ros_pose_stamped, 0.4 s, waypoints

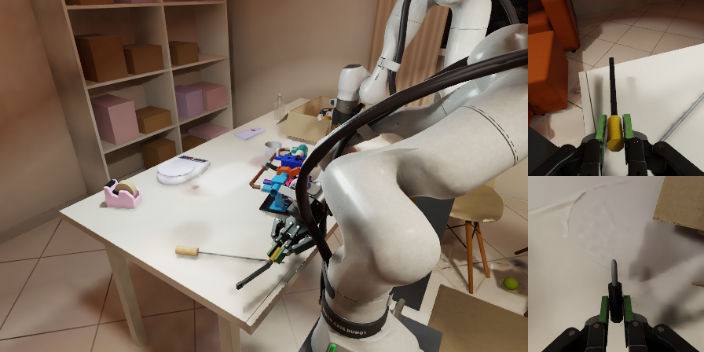R 366 -381 50, 3 -1 -100, 22 -97 1, 14. L 235 376 58, 18 86 -47, 97 -24 -5, 17. Camera -104 936 642, 49 -73 -48, -83 -55 -1
right_pose: {position: {x: 0.3664, y: -0.3809, z: 0.0497}, orientation: {x: 0.994, y: 0.113, z: 0.012, w: 0.004}}
right_gripper: {position: 0.0137}
left_pose: {position: {x: 0.2355, y: 0.3757, z: 0.0581}, orientation: {x: -0.683, y: -0.519, z: -0.389, w: 0.335}}
left_gripper: {position: 0.0167}

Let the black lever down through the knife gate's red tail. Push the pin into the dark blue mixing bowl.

right_pose: {position: {x: 0.3568, y: -0.3810, z: 0.0551}, orientation: {x: 0.993, y: 0.116, z: 0.004, w: 0.001}}
right_gripper: {position: 0.0000}
left_pose: {position: {x: 0.2325, y: 0.3818, z: 0.0630}, orientation: {x: -0.688, y: -0.511, z: -0.389, w: 0.338}}
left_gripper: {position: 0.0005}
